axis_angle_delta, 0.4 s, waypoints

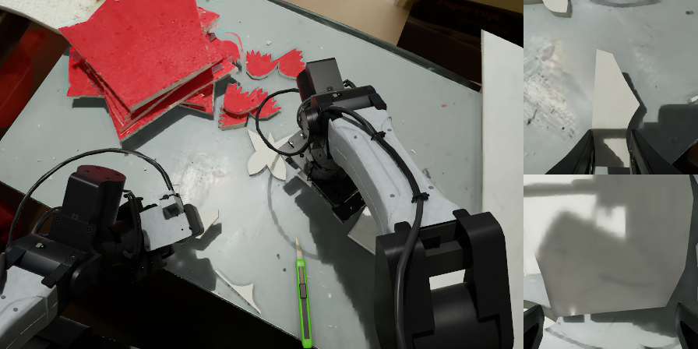R 346 -37 37, 1 1 -100, -56 -83 -1, 98. L 209 154 43, 45 -41 -79, -77 -62 -12, 29. Camera 63 -24 800, 34 10 -94, 28 -96 0

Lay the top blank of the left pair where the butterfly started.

right position: 0.2 0.2 -1.0; rotation: -0.33 0.94 0.00 1.6; gripper: 9.8
left position: -1.5 -0.6 -1.1; rotation: 0.04 0.75 -0.66 3.2; gripper: 1.1
